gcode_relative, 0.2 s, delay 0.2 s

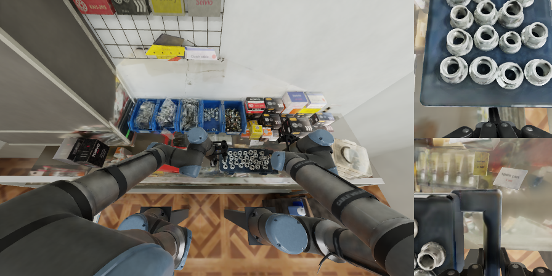R 323 -405 39, -1 13 -99, -2 -99 -13, 20. L 329 -48 49, -1 -33 -94, -100 2 1, 0. Camera 85 18 784, 47 -1 -88, 0 -100 1

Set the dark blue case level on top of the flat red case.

T1 G91 G1 X0.5 Y5.8 Z10.0 A0.0 B0.0 C0.0 S0.0
T2 G91 G1 X0.2 Y5.8 Z10.2 A0.0 B0.0 C0.0 S0.3
